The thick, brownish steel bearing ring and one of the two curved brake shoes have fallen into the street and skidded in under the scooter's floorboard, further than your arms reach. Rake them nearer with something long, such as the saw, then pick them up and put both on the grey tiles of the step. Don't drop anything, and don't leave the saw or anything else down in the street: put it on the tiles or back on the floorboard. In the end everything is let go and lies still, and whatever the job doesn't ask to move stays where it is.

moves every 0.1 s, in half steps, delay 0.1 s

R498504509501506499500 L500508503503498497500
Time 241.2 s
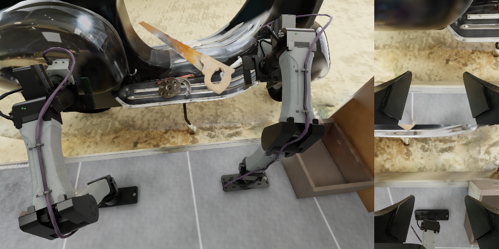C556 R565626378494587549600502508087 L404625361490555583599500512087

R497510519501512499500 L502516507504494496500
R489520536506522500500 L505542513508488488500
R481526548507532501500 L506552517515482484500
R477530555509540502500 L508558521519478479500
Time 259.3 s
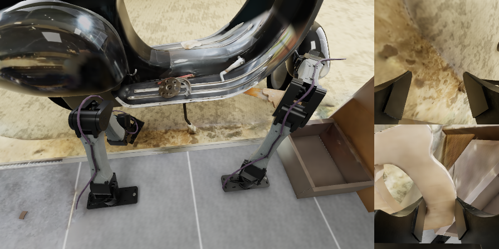C556 R628670386546589503564469430045 L430721391492569572549440563087

R434598507496508526490
R434602504497508527490
R439594501497508524490
R442598501497508524490
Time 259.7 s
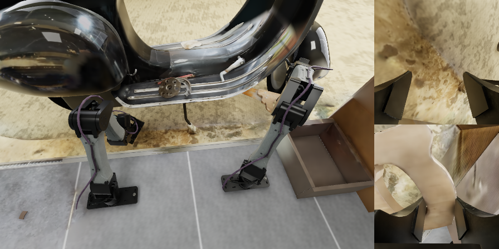C556 R623681389542591505561476424045 L430721391492569572549440563087

R443602503498508523490
R448594501498508523490
R449600500498508523490
R450602501500508521490
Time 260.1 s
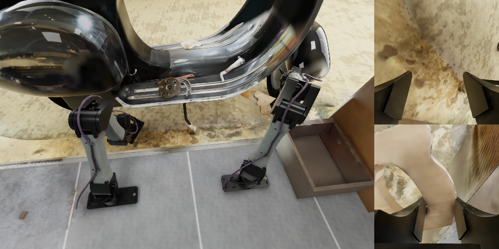C556 R620693392538592507556483419045 L430721391492569572549440563087

R452594499500506521490
R452598497500506521490
R455602496501506523490
R456592495500504521490
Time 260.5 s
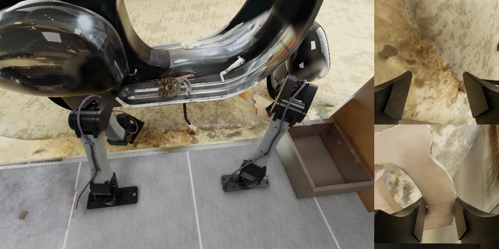C556 R618705394536593510551489415045 L430721391492569572549440563087

R459598492500504521490
R460602491501506520490
R464594489501506520490
R464598486498506520490
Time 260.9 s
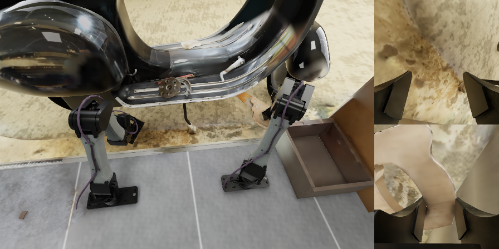C556 R616717395534593513547495412045 L430721391492569572549440563087

R465602485498504520490
R469584483497502519490
R472586480498504517490
R478580480498504514490
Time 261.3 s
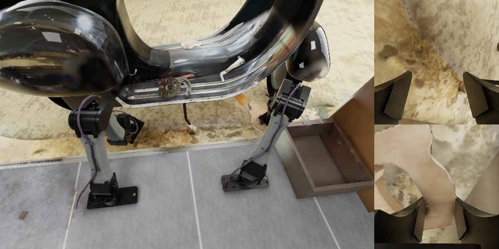C556 R615729396532594515543499410045 L430721391492569572549440563087

R479578484498504514490
R476564481495502514490
R474558479494500513490
R474552479494498513490
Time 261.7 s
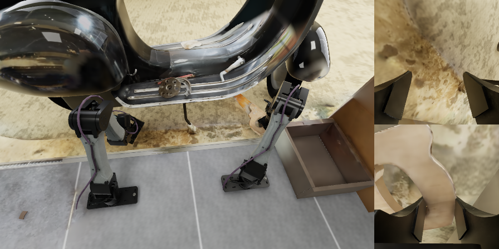C556 R616737397533593516540502408045 L430721391492569572549440563087

R474552479494498513490
R472552474491498513490
R472550472491498513490
R472546472491498513490
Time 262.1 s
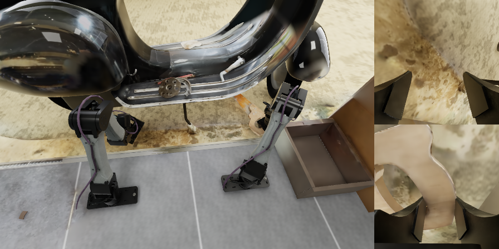C556 R617741398534592518539504408045 L430721391492569572549440563087

R473544473491498513490
R472546472491498513490
R472544469489498512490
R472538469488498513490
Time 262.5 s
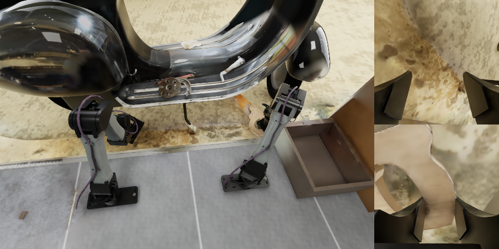C556 R617744398534592519538505408045 L430721391492569572549440563087

R472532469488498513490
R472530469488496513490
R472528469488496513490
R470530467488496513490
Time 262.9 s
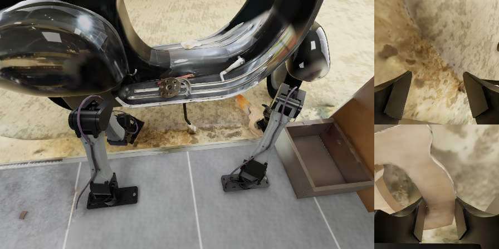C556 R617745398534592519538505408045 L430721391492569572549440563087

R472526469488496513490
R475518474491496510490
R481510480492498509490
R488504486495498506490
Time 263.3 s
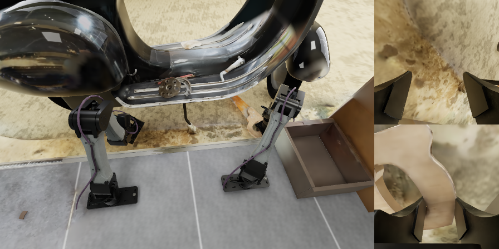C556 R615748396531594516538504408045 L430721391492569572549440563087

R492502490
R497502494
hold
hold
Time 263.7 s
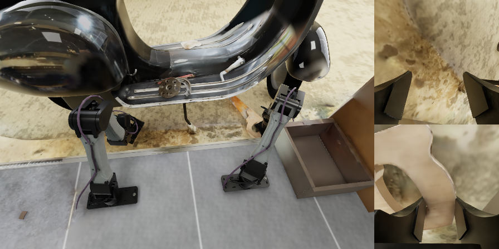C556 R613748395529595515538503408045 L430721391492569572549440563087

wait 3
R506494503497500494490
R510488507494502492490
R513478509489502485490
R518468516483502480490
R520464526488494478490
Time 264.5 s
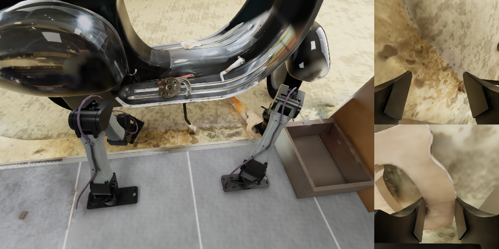C556 R613748393529595511538499408045 L430721391492569572549440563087

R513464533492486482490
R503476530498478487490
R498480523501474493490
R494482522503472494490
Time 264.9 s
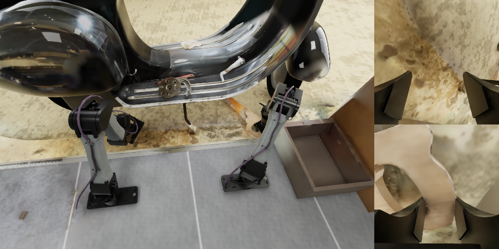C556 R613746394532594509543494410045 L430721391492569572549440563087

R488482519503468497490
R481482512501466499490
R473480508500462500490
R466478507499458501490
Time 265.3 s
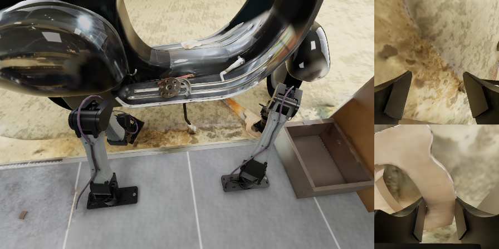C556 R613747395532594511547494412045 L430721391492569572549440563087

R462476506497454503490
R458472508496452502490
R455468508497450500490
R451468509496448499490
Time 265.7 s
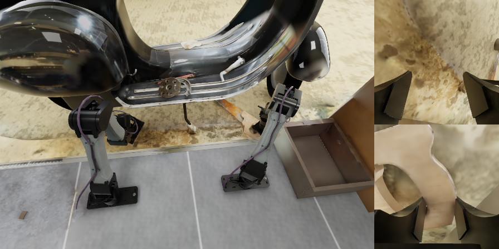C556 R610748393529595513554495416045 L430721391492569572549440563087

R450468511496448499490
R450468514497448500490
R451470512497450500490
R450470514499450499490
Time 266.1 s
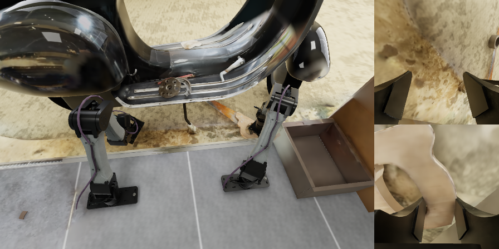C556 R605748392526595515564495423045 L430721391492569572549440563087

R447470517499452499490
R444470522500452497490
R442470525500450497490
R442470534501450496490
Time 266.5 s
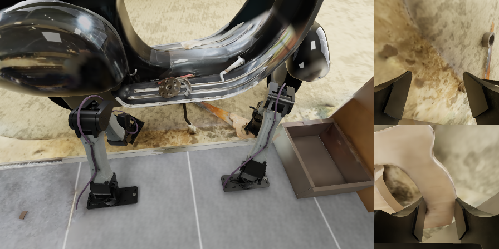C556 R599748393524595518573495432044 L430721391492569572549440563087

R441470538503450494490
R440470551505452494490
R442470561508452494490
R444472571510452492490
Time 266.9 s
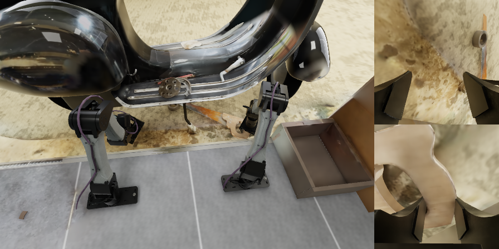C556 R591748397522595522582495443044 L430721391492569572549440563087

R447472582514454491490
R447476587514456491490
R447482585515460492490
R462482565513476501490
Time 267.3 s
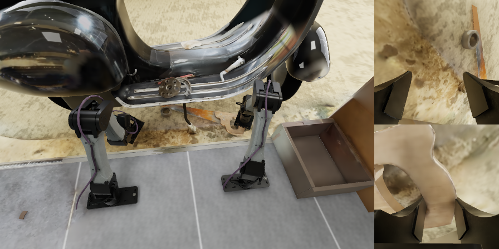C556 R585745406521593531590494457044 L430721391492569572549440563087

R475482545512490511490
R494478519508506518490
R502474504507516528490
R524468489505524527490
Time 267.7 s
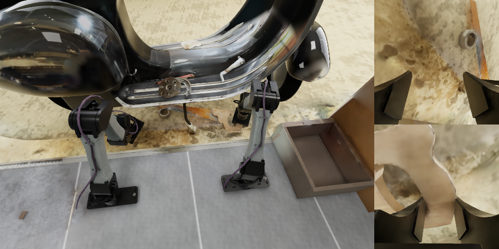C556 R583745410518592534592497461044 L430721391492569572549440563087

R547462475502530521490
R564456472502528513490
R568448476503524506490
R562444489507518501490
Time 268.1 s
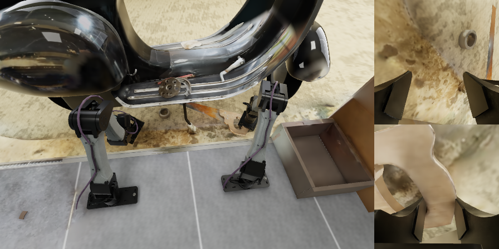C556 R591745403514595529586503449044 L430721391492569572549440563087

R562440494507516498490
R568442494507514495490
R569442493505512494490
R579440496508516491490
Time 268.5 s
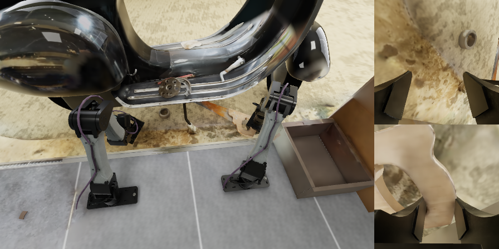C556 R602743398518595527580502440044 L430721391492569572549440563087

R586438500508520488490
R582436508509520487490
R585434523512530484490
R587430541516538479490
